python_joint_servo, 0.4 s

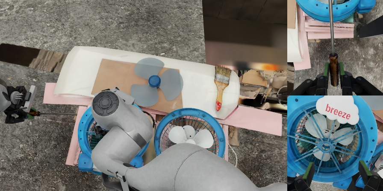R joints 18 4 31 -129 -9 135 31, 372 119 238, 9 0 -100, 43 -90 4, 86. L joints 17 -15 12 -140 -14 117 128, 383 431 284, 0 -30 -95, -100 0 0, 19. Camera 78 -7 1261, 39 5 -92, 12 -99 0
right.servo_j([0.307, 0.076, 0.537, -2.244, -0.152, 2.364, 0.542])
right.gripper.move(0.086)
left.servo_j([0.296, -0.253, 0.211, -2.446, -0.249, 2.037, 2.233])
left.gripper.move(0.019)

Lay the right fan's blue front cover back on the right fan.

right.servo_j([0.331, 0.149, 0.541, -2.173, -0.191, 2.332, 0.578])
left.gripper.move(0.000)
